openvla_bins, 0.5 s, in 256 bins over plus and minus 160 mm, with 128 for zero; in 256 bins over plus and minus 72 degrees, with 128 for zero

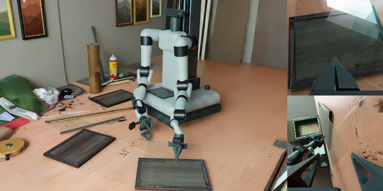R 38 240 1752, 32 65 -69, -12 75 65, 89. L 174 341 1501, -14 95 -27, -97 -8 21, 0. Camera 883, 0 -94 -34

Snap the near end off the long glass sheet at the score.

129 128 128 128 128 128 252 128 129 128 128 128 128 0
